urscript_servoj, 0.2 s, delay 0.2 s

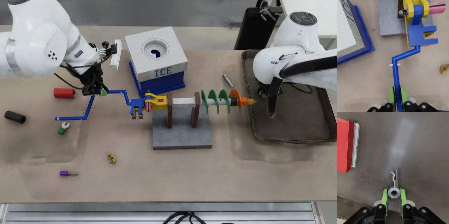R joints -5 14 10 -123 -3 137 79, 567 -360 17, 0 1 -100, -94 -33 0, 22. L joints -25 -7 3 -129 -18 127 77, 473 174 160, 1 -27 -96, -100 -3 0, 10. Camera -13 -7 858, 51 -2 -86, -1 -100 2
servoj([-0.0934, 0.2364, 0.1747, -2.1444, -0.0599, 2.3881, 1.3745]) # right
rq_move(190) # right
servoj([-0.4359, -0.1228, 0.0595, -2.2464, -0.3096, 2.2186, 1.3524]) # left
rq_move(227) # left

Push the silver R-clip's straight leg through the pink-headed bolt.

servoj([-0.0963, 0.1993, 0.1792, -2.1305, -0.0523, 2.3384, 1.3691]) # right
rq_move(255) # right
rq_move(255) # left
